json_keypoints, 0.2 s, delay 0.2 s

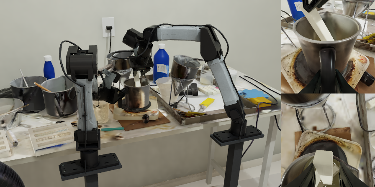R 380 -7 188, 53 1 -85, -4 -100 -4, 34. L 302 100 129, 39 -87 -29, -91 -42 2, 17. Camera -953 469 675, 87 -32 -38, -35 -94 0
{"right": {"points": [315.5, -8.0, 289.1, 380.7, 20.5, 188.7, 378.3, -33.7, 186.5]}, "left": {"points": [254.4, 204.6, 163.7, 284.7, 92.0, 129.6, 318.8, 107.7, 128.9]}}

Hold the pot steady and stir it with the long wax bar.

{"right": {"points": [310.4, -13.3, 300.2, 375.1, 13.9, 199.3, 372.7, -40.2, 197.7]}, "left": {"points": [254.0, 205.5, 164.4, 272.2, 87.4, 130.6, 330.3, 114.0, 129.2]}}
